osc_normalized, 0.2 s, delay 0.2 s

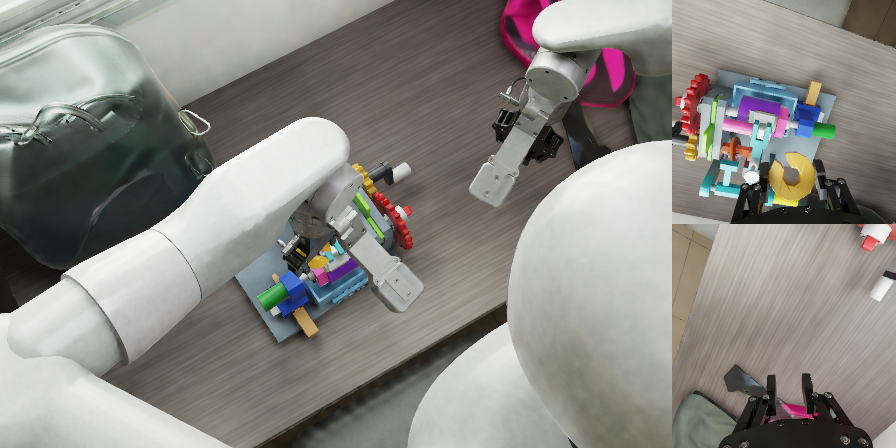R 315 -248 185, 0 -1 -100, 87 49 0, 24. L 325 63 215, 0 0 -100, -33 95 0, 42. Camera 52 198 1220, 27 -16 -95, -51 -86 0

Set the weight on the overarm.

[0.000, 0.000, 0.000, 0.000, 0.000, 0.000, 0.33, 0.082, 0.005, -0.019, 0.005, -0.006, 0.239, 1.00]
